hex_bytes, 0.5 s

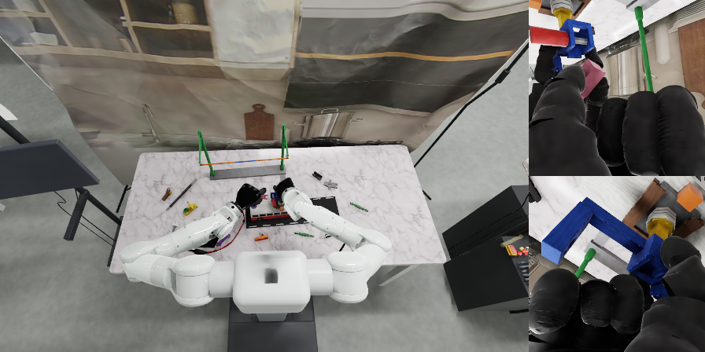R 51 1218 634, -21 98 -5, 7 -3 -100, 30, tips 0 -141 199, -8 -167 189, -12 -132 120, 20 -127 119, 24 -145 107. L -33 1149 596, 72 68 14, 18 -38 90, 12, tips -6 147 204, -2 160 189, -15 134 118, 3 130 110, 11 131 104. Camera 1382, -2 85 52, 100 2 0

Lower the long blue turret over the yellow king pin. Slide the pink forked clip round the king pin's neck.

81F7F589A800800800FFF800800800800800800800800800800800800800800800800800800800800800FFF800800800800800800800800800800800800800800800
